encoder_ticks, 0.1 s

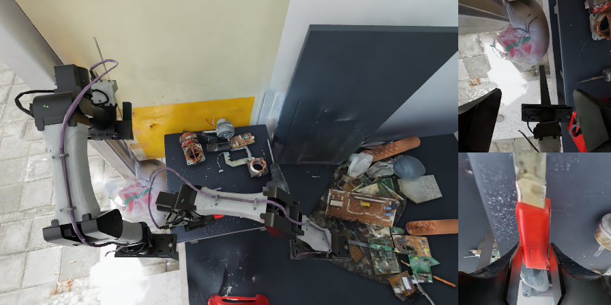R joints 79 132 113 -74 2 -27, 97 85 397, 2 -5 -100, 96 28 1, 32. L joints 12 85 110 -88 4 9, 269 358 654, 46 2 -89, 2 -100 -1, 87. Camera -92 32 1255, 46 -1 -89, 1 -100 2
2952,3552,3338,1209,2067,1743,32,2180,3012,3302,1047,2098,2155,87

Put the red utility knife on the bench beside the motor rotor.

2946,3561,3323,1231,2063,1736,0,2180,3012,3302,1047,2098,2155,87
